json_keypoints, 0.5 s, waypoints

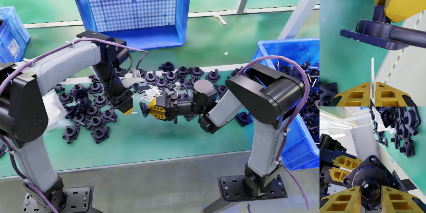R 256 -1 130, 7 100 -7, -19 -5 -98, 17. L 239 79 148, -34 -32 -89, -75 -48 46, 1. Camera -126 -2 719, 55 -4 -84, -7 -100 0
{"right": {"points": [247.3, -120.2, 137.7, 259.6, 0.2, 147.8, 252.7, -1.7, 111.6]}, "left": {"points": [280.3, 116.7, 253.8, 231.2, 73.7, 152.5, 247.3, 84.0, 142.6]}}

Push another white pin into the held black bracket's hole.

{"right": {"points": [247.3, -120.2, 137.7, 258.0, -0.2, 139.5, 254.3, -1.3, 119.9]}, "left": {"points": [280.7, 103.1, 254.5, 233.5, 59.9, 152.5, 248.5, 69.6, 143.4]}}
